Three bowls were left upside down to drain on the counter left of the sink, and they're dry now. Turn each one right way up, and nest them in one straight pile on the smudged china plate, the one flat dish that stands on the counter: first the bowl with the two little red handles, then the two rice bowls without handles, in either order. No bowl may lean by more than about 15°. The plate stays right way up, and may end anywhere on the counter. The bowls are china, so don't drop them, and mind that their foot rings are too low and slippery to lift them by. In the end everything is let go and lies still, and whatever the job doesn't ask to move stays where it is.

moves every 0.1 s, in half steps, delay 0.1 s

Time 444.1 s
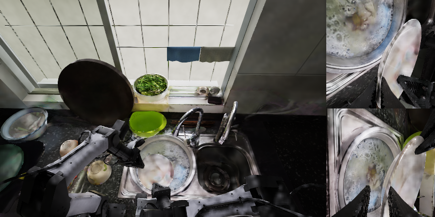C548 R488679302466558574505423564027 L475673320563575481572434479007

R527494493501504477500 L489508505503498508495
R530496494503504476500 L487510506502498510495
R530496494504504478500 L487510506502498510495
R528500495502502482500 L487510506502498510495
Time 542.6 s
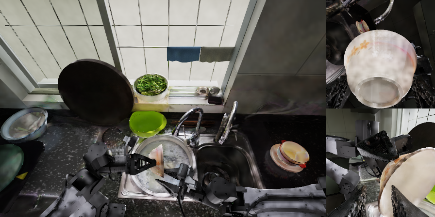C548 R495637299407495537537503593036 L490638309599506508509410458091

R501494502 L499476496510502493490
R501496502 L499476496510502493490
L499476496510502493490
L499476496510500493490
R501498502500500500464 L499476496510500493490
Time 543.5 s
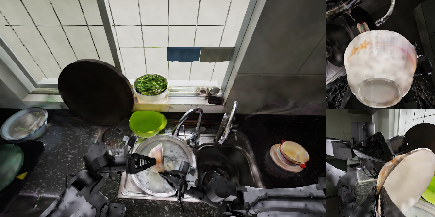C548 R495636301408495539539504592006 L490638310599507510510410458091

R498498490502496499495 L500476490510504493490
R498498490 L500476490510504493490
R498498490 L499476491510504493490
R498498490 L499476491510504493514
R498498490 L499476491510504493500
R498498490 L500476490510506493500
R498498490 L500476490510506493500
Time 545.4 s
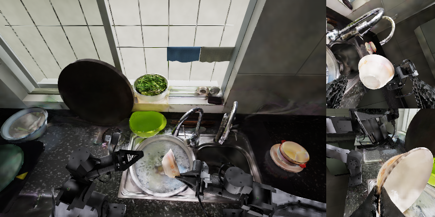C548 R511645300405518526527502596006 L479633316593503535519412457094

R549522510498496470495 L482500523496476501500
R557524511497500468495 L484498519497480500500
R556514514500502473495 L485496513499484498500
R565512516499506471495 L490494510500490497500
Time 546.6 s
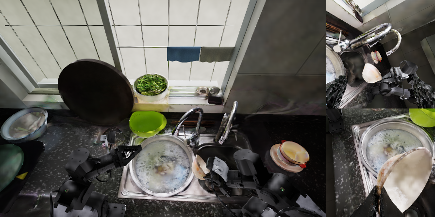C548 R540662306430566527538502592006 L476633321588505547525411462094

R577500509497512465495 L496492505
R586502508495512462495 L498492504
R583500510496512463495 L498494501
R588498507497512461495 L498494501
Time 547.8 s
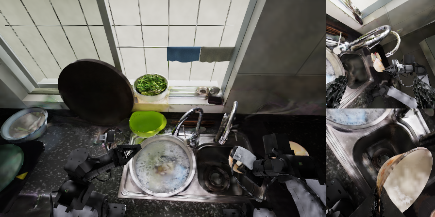C548 R576661313476592533559487580006 L476632321587503549525411461094

R578488506491504470495
R575488506491504470495
R581486511492506471495
R598482521493512469495
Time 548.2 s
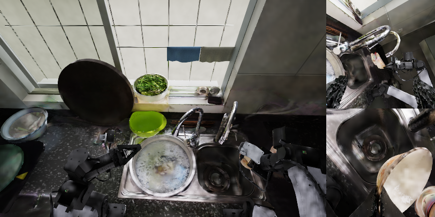C548 R587660316489595531560482578006 L476632321587503549525411461094

R586486518493510473495
R588488521495510472495
R594488522497514471495
R609482526497516468495
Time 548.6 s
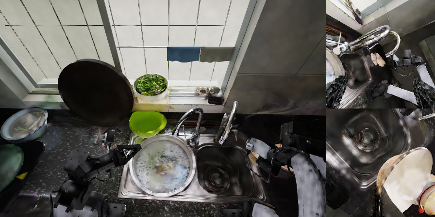C548 R598660320499596526563480575006 L476632321587503549525411461094

R595484524498514472495
R598486524498516472495
R600488525499518474495
R612488527499522471495
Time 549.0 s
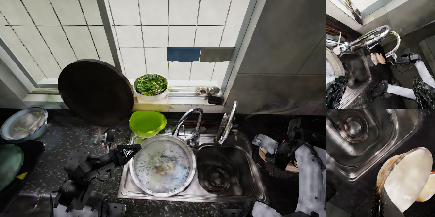C548 R609660324509596525566476571006 L476632321587503549525411461094

R599486523500518473495
R598486524503520473495
R604486527503522473495
R617488530505526472495
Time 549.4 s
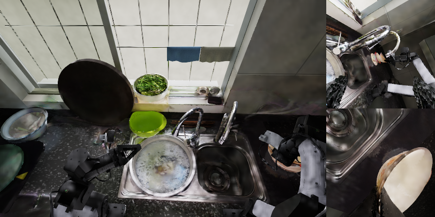C548 R620662328518595524570470565006 L476632321587503549525411461094

R603486525504524475495
R604486527506526474495
R608484529509528474495
R619486531510532473495
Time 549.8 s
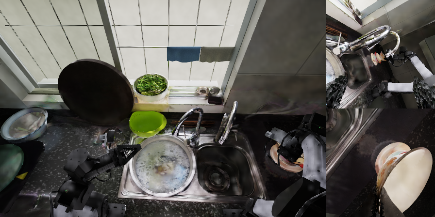C548 R631663332526593524573465558006 L476632321587503549525411461094

R608486525510530476495
R601482522510528476495
R593480521510526476495
R588478517508526477495
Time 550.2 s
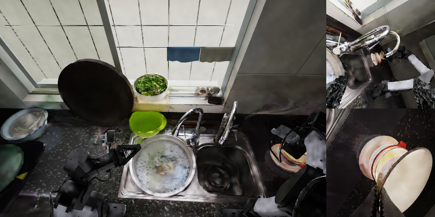C548 R642665337533591525576458551006 L476632321587503549525411461094

R565488506503522483495
R544492496500516490495
R530496491498514494495
R525500487497512495495
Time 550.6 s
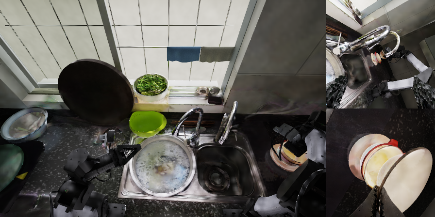C548 R646666339537590525576456547006 L476632321587503549525411461094

R522504487495512496495
R518508485494510499495
R515512482493510500495
R512516482491508501495
R512516482491508501495
R512516482491508501495
R512516482491508501495
R512516482491510501495
R512512482493508500495
R510506483494508499495
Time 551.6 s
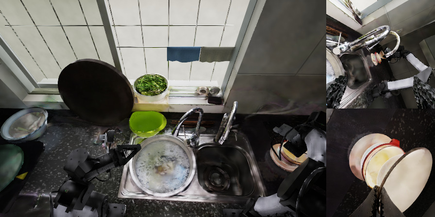C548 R646667339536590524577457547006 L476632321587503549525411461094

R508504484494508499495
R508504484494508499495
R508504484496508498495
R508504484494508499495
R508504484494506499495
R508502484496506498495
R508502484496506498495
R508502484496506498495
R510502486496506498495
R508500487496506498495
R506500488496506498495
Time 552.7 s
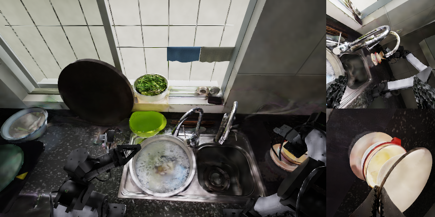C548 R646668338536591523578458547006 L476632321587503549525411461094

R506500488496506498495
R505500489496504498495
R505500489496504498495
R505500489496504498495
R505500489496504498495
R505500489496504498495
R503500490
R503500493
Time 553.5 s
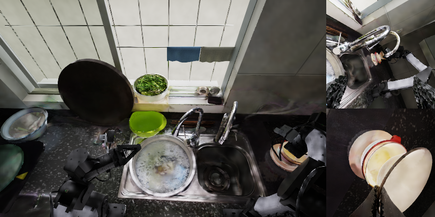C548 R647668337537590522578457546006 L476632321587503549525411461094

R501502494
R499500496
hold
hold
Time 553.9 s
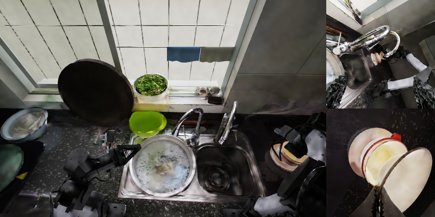C548 R647668337537590521578457546006 L476632321587503549525411461094

hold
R511512505511502488495
R521522512520502473495
R524526517524502471495
R531502530527500469495
R532492539524498476495
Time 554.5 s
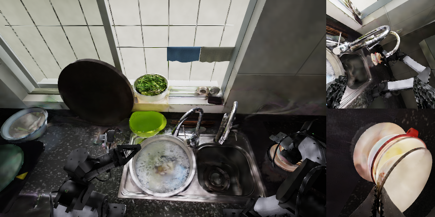C548 R646678334540589521577455545006 L476632321587503549525411461094

R526498533517498483495
R522498531514498485495
R520496528511498488495
R517504525510498490495
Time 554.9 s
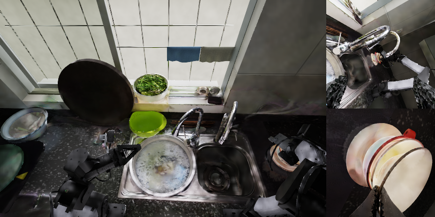C548 R648680335544586524575449543006 L476632321587503549525411461094

R516506523509498491495
R513510522509498491495
R511510522507496493495
R512504521507498493495
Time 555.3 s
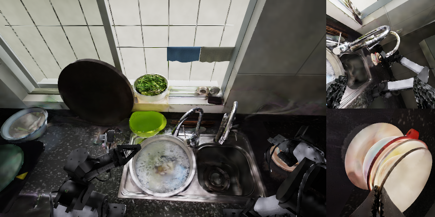C548 R649683335545586525574448542006 L476632321587503549525411461094

R505502518508496497495
R498500514506496501495
R495500513505496504495
R493498515504496502495
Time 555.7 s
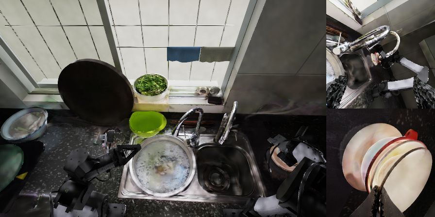C548 R649683336546585526574447542006 L476632321587503549525411461094

R493498515504496502495
R495500513504496502495
R496498512504496502495
R495498513504496502495
R495500513504494502495
R495500513504494502495
R495500513504496502495
R493498515504494502495
R495500513504494502495
R495498513504496502495
R495498513504494502495
R493498515504494502495
R493500522508492501495
R491500529511490502495
R490500531513490501495
R492502523510492500495
R493502515506496501495
R493502507502496503495
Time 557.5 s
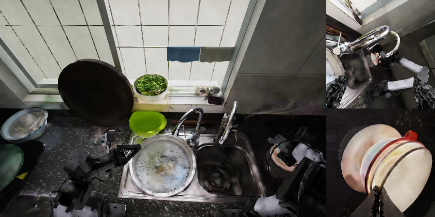C548 R649683336547584527574446541006 L476632321587503549525411461094

R493502507
R491502509
R490502510502496503495
R490502510502496503495
R490502510502496503495
R491502509
R491502509
R491502509
R491502509
R491502509
R493502507
R493502507
R495502506
R495502506
R495502506
R495502506
R495502506
R495502506
R495502506
R495502503
R497502502
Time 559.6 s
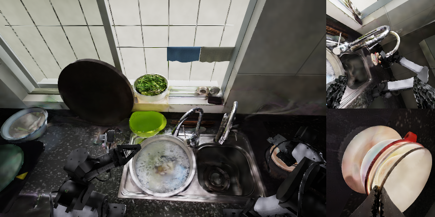C548 R649683337546584527574446541006 L476632321587503549525411461094

hold
hold
R498502501500500500522
R498502501500500500522
R499502498498500501516
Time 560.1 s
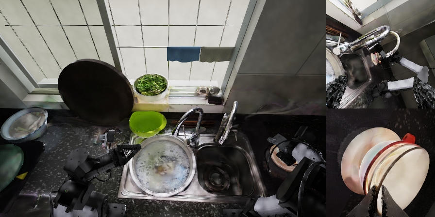C548 R649683338547583529573445540018 L476632321587503549525411461094

R493508490495500503500
R492510489493500505500
R492510489493500505500
R485486489496500505508
R479462488496498505508
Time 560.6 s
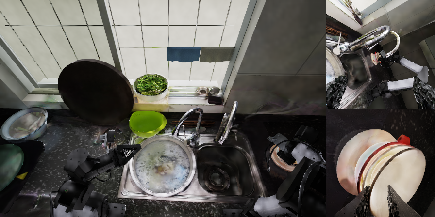C548 R650682339548583530572444540027 L476632321587503549525411461094

R477440482495500503507
R474422474494502502500
R482414474496504498513
R487410475498504497511
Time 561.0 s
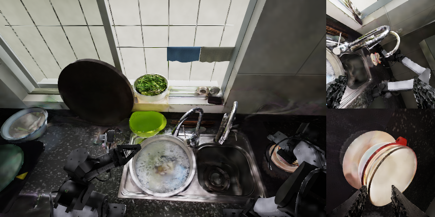C548 R646676337545585529573447542039 L476632321587503549525411461094

R491426477498504497518
R491440477496504498513
R496464481497504500507
R501480487
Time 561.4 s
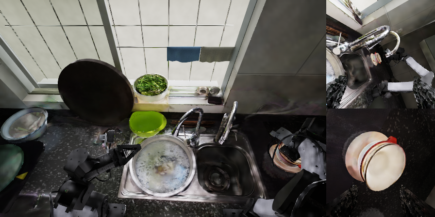C548 R644668336544585529574447543059 L476632321587503549525411461094

R506488491
R507486493
R507486493
R507486493
R507486493
R509486491
R507486493
R507486493
R507488493
R508488494
R507488493
R508488494
R507488493
R508488494
R508488494
R508488494
R507488493
R507488493
R508488494
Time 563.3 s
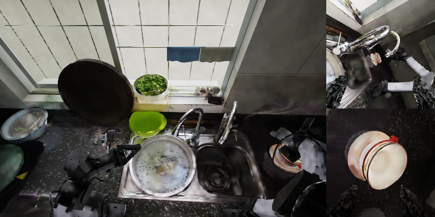C548 R644668336543585528574448543059 L476632321587503549525411461094

R508490494
R508490494
R508490494
R508490494
